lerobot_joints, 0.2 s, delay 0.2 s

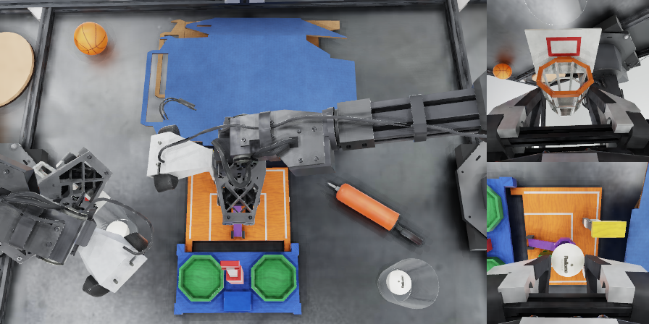R joints 0 25 -7 -1 67 1, 3 21 100, 1 8 -100, 100 0 1, 37. L joints -22 -6 27 13 106 20, -24 279 189, 41 47 -78, -75 67 1, 57. Camera -173 -7 781, 30 2 -95, 0 -100 -2
{"right_j1.pos": -0.3, "right_j2.pos": 25.4, "right_j3.pos": -7.1, "right_j4.pos": -1.5, "right_j5.pos": 67.2, "right_j6.pos": 0.8, "right_grip.pos": 45, "left_j1.pos": -21.7, "left_j2.pos": -6.1, "left_j3.pos": 26.9, "left_j4.pos": 13.0, "left_j5.pos": 105.8, "left_j6.pos": 20.0, "left_grip.pos": 71}

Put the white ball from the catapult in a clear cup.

{"right_j1.pos": 0.4, "right_j2.pos": 21.0, "right_j3.pos": -9.1, "right_j4.pos": -1.5, "right_j5.pos": 72.4, "right_j6.pos": 0.9, "right_grip.pos": 40, "left_j1.pos": -31.2, "left_j2.pos": -4.0, "left_j3.pos": 22.5, "left_j4.pos": 7.3, "left_j5.pos": 105.6, "left_j6.pos": 13.2, "left_grip.pos": 62}
